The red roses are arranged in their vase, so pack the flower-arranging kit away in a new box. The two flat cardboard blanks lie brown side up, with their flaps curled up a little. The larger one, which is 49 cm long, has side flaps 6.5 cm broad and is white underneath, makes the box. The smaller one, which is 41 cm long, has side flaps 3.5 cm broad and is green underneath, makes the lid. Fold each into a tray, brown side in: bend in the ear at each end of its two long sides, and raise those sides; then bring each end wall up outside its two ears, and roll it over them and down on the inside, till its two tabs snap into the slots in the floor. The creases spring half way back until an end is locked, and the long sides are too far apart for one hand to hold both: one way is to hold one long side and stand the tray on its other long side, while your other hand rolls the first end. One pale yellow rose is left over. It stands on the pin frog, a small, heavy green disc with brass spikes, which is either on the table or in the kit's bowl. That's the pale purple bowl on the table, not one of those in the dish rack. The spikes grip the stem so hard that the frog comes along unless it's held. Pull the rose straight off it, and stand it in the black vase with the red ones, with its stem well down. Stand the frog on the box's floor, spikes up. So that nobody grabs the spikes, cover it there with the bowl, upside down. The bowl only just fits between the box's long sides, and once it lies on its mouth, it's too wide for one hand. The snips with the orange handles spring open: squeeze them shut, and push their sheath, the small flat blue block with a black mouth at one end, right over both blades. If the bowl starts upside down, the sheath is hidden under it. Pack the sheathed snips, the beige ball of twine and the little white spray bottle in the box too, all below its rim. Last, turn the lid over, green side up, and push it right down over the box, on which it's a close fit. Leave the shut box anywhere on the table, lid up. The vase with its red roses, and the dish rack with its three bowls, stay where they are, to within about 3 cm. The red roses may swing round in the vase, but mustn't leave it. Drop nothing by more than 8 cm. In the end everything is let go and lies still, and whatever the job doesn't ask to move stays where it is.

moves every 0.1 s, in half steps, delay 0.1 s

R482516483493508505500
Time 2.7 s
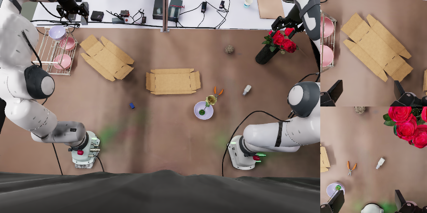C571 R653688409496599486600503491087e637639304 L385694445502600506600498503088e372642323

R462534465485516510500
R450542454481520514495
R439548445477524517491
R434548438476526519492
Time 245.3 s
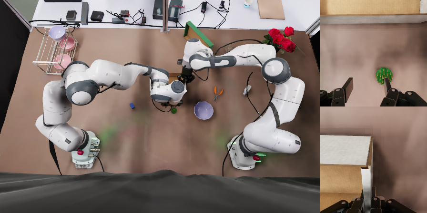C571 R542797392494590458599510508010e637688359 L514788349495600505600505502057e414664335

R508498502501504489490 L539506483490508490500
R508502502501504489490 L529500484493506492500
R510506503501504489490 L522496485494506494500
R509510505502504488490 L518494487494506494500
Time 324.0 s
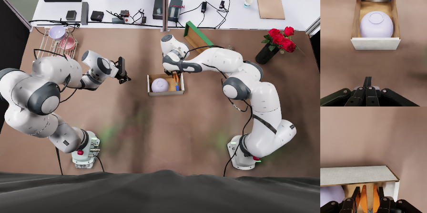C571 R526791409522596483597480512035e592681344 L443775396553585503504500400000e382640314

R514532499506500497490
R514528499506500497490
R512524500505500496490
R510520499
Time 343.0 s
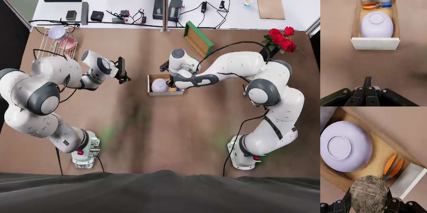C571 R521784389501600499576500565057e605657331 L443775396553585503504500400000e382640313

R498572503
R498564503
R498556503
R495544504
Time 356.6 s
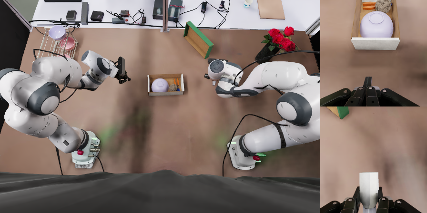C571 R592777397527592529595480476031e624639305 L443775396553585503504500400000e382640314

R425500506493490501490
R422502509493488501490
R410502509491486500490
R430502507491490500490
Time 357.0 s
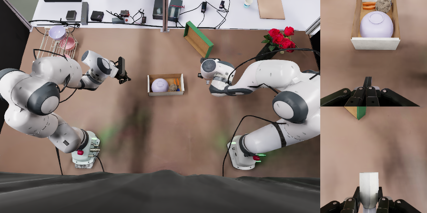C571 R580776399525592530596480481031e621641309 L443775396553585503504500400000e382640314

R425504506491488500490
R420506508490486501490
R408506508490482501490
R429506504490486501490
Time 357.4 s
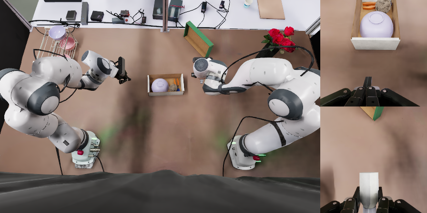C571 R569776400524592530597479487031e618643313 L443775396553585503504500400000e382640314

R425510506490486501490
R421512506488484500490
R408514508488482500490
R428512506490486501490e485526542
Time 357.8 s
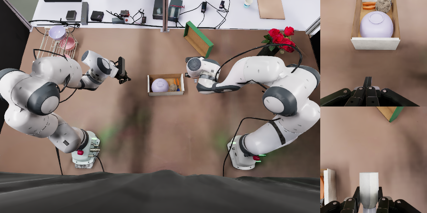C571 R558777402521593531598480494031e615646317 L443775396553585503504500400000e382640314

R424514505490486501490e484528546
R420514508489484503490
R417512513489480503490
R435510514490484501490
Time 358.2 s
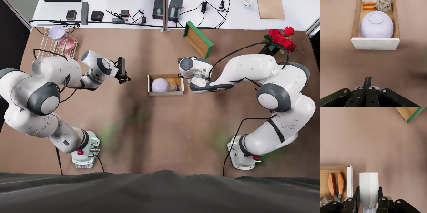C571 R546779402519594530598480501031e611649322 L443775396553585503504500400000e382640314

R440510512490484501490
R446508511493486501490
R449506508493486501490
R454504504493488501490
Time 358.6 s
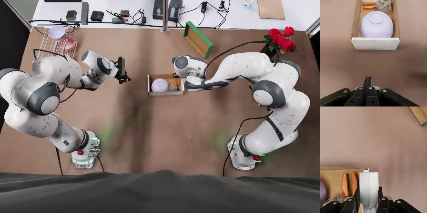C571 R538780404516594529598481507031e609653327 L443775396553585503504500400000e382640314

R461502504493488501490
R467502502493490501490
R471500502493490501490
R472500500493492501490
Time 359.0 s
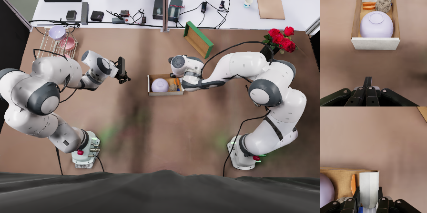C571 R533781405514595528598482511031e607655329 L443775396553585503504500400000e382640314

R472500500495492502490
R473500499495492502490
R479500497494492499490
R485500498494492499490
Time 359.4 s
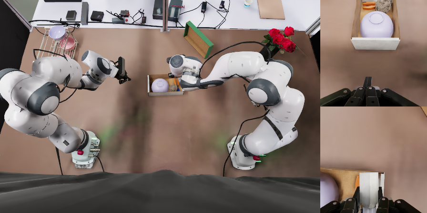C571 R530781405513595528598482513031e606656330 L443775396553585503504500400000e382640314

R490498497496494500490
R490498497496494500490
R493498496496496500490
R493498496496496500490
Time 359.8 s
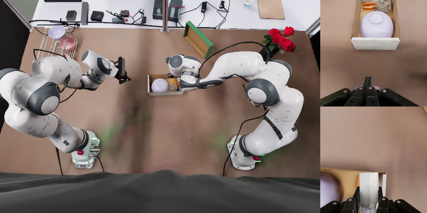C571 R529782405514595528597482514031e605657330 L443775396553585503504500400000e382640314

R495498497496496500490
R497498498
hold
hold
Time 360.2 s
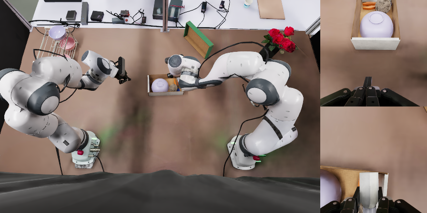C571 R528781405514595528597482516031e605657331 L443775396553585503504500400000e382640314

hold
hold
hold
hold
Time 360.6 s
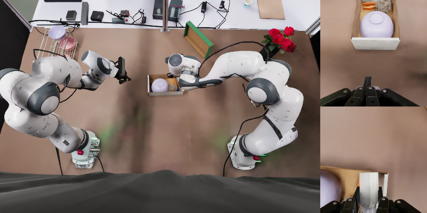C571 R529781405513596526597482516031e606658331 L443775396553585503504500400000e382640314

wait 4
R501520498
R499538497500502500490
R499554497
R499564502
R496566507
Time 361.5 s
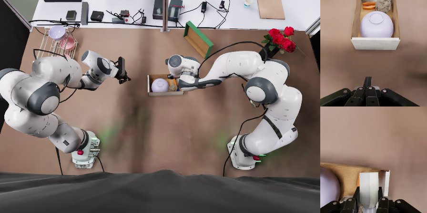C571 R529786403514596524597482516031e605659333 L443775396553585503504500400000e382640314

R495564513508502502490
R493556517508502502490
R491546516511500501490
R490534517511500501490
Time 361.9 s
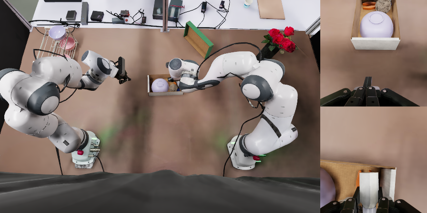C571 R530795403513597522597483515031e604663336 L443775396553585503504500400000e382640314

R490528517511500501490
R490524517511500501490
R490524517512500500490
R491518516512500500514
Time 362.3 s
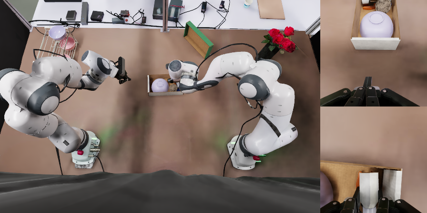C571 R529799403513597522597483515031e602665338 L443775396553585503504500400000e382640314

R495516513510500499511
R498512512509500500511
R499512513509500500505
R501510514509500500500
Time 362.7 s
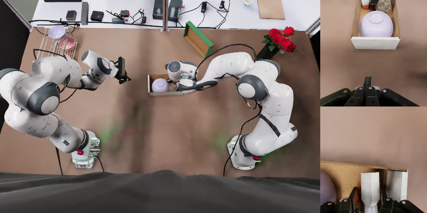C571 R528800403513597522597483515042e602666338 L443775396553585503504500400000e382640314

R502510513509500500500
R501510510507500499500
R504510505
R503508502
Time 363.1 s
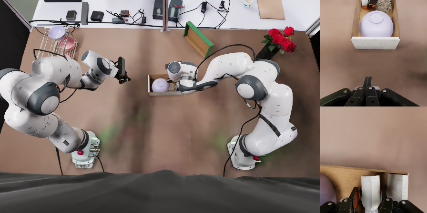C571 R528800405513596526598483514042e601666338 L443775396553585503504500400000e382640314

R504508500
R505508498
R503460495
R502414492
R512372500497496501500
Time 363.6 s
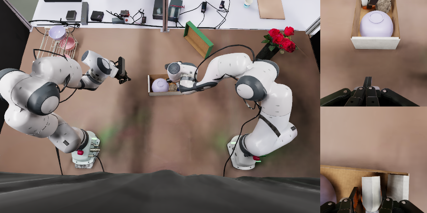C571 R528800405513595527597483514042e601666337 L443775396553585503504500400000e382640314

R522334506496494500500
R523356499496494500505
R546364512493488501505
R563380522490484501500
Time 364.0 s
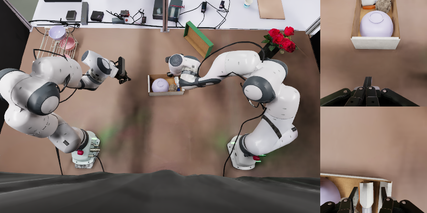C571 R529784410511595528597484516045e606660334 L443775396553585503504500400000e382640314

R582384537486480504500
R592382549486478504500
R587396544486480504507
R576412536489480503507
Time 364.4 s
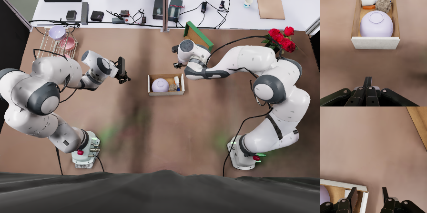C571 R540770421507596525596486524047e613654331 L443775396553585503504500400000e382640314

R562426528489482503506
R536442509491486504500
R533450514491486504500
R538452522491484504500
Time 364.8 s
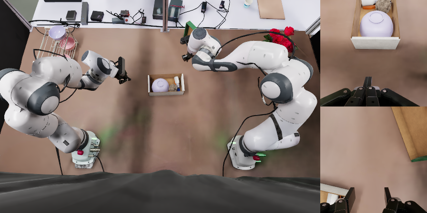C571 R551763429505597524594488531054e620652330 L443775396553585503504500400000e382640314

R549450532489484503500
R537454523491486504500
R535456527490486506506
R533458530489484508506
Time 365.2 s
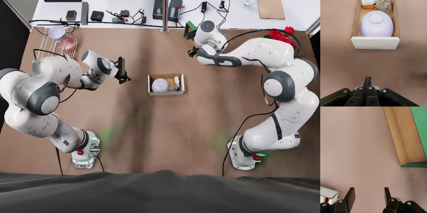C571 R560760436504597523592488536054e623652331 L443775396553585503504500400000e382640314

R539460538489484508505
R525464530489486508500
R526468535488486509500
R524468539488484509500
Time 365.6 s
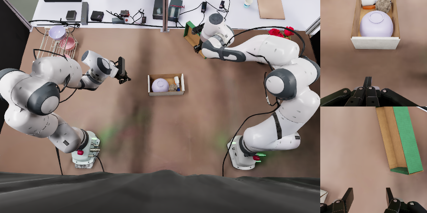C571 R570757443502598521591489541060e626653333 L443775396553585503504500400000e382640314

R530466549487482511500
R518468538490484510500
R514474545489484512507
R511482550489484512507
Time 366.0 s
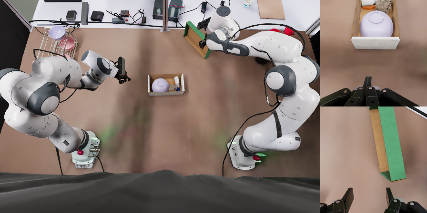C571 R578756451501598518588490546060e629656337 L443775396553585503504500400000e382640314

R512484557489482512506
R503484548490484513500
R498486545490486513500
R493486537490486513500
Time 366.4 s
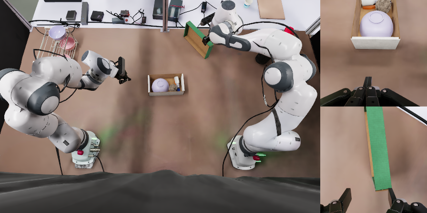C571 R584757460499599516586492551066e631662343 L443775396553585503504500400000e382640314

R489484533491488511500
R486480529493488512500
R485478523493488512500
R483476518494490510500
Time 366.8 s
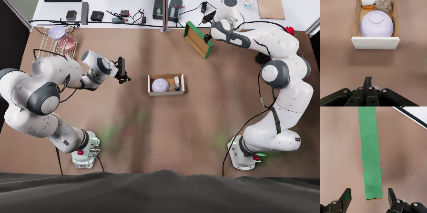C571 R587759466498599514584494553066e632667348 L443775396553585503504500400000e382640314

R481476514494490510500
R480474512494490510500
R479474509494490510500
R478474511494490510500
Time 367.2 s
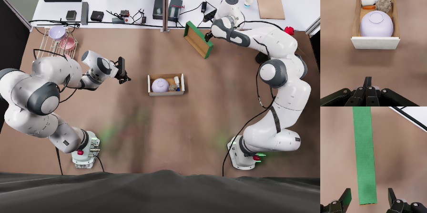C571 R588760469497599513584496555066e633671350 L443775396553585503504500400000e382640314

R476472505495490509500
R472472500495492509500
R470470497495492509500
R467468493495492509500
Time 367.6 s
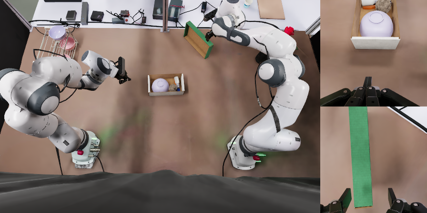C571 R590761471496599513583496555066e633673352 L443775396553585503504500400000e382640314

R468466491495492509500
R471466491496492507500
R473470492498494508500
R482480495499496506500
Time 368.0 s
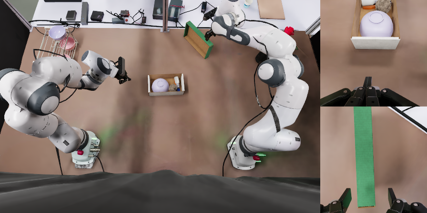C571 R587759471494599512582498557066e632673352 L443775396553585503504500400000e382640314

R492490493
R501498494
R503500495
R505500496
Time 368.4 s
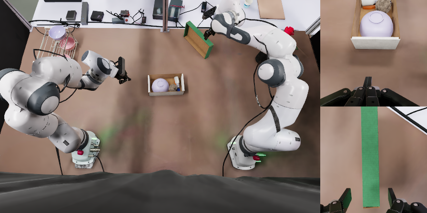C571 R585757471492599511581500558066e632673352 L443775396553585503504500400000e382640314

R505500496
R505500496
R505500496
R505500496
R505500496
R503500495
R500500496
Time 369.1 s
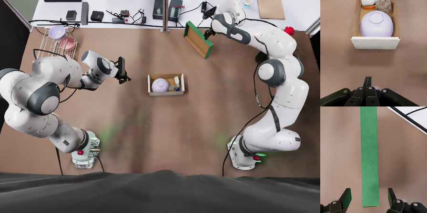C571 R586757471492599511581500558066e632673352 L443775396553585503504500400000e382640314

R500498496
hold
hold
hold
